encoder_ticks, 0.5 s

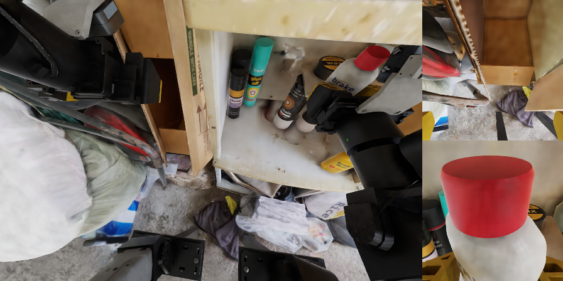R joints -13 52 29 19 -13 -1, 341 -190 270, 100 0 -6, 0 -100 0, 44. L joints 12 76 97 -84 6 10, 271 189 302, 47 -1 -89, 0 -100 1, 93. Camera 108 12 454, 48 10 -87, 11 -99 -6
1898,2643,2383,2266,1899,2036,44,2188,2917,3151,1096,2120,2167,93

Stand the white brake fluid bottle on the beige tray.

2031,2863,2480,2395,2260,2059,37,2188,2917,3151,1096,2120,2167,93
